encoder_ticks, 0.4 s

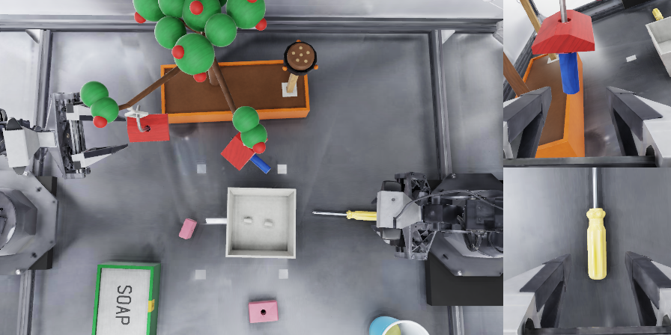R joints -5 -36 73 0 27 -2, 16 -262 70, 2 43 -90, 100 -5 -1, 40. L joints 75 8 73 73 -85 13, 157 217 148, 7 -100 -5, -93 -5 -36, 41. Camera -6 -5 883, 14 -2 -99, 0 -100 2
1990,1641,2879,2051,2356,2026,40,2907,2140,2878,2880,1079,2192,41

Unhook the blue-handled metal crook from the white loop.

1992,1639,2870,2050,2358,2032,40,2935,2203,2851,2901,1030,2198,40
